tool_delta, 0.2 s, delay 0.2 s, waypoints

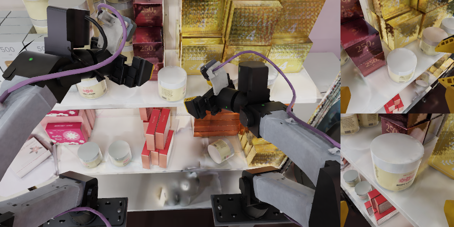R 84 488 522, -64 37 68, 70 -9 71, 92. L -91 356 493, 54 44 72, 80 0 -60, 92. Camera 567, 0 75 67, 100 0 0

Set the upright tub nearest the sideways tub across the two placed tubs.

R497498514501497500501 L501501496498499501501
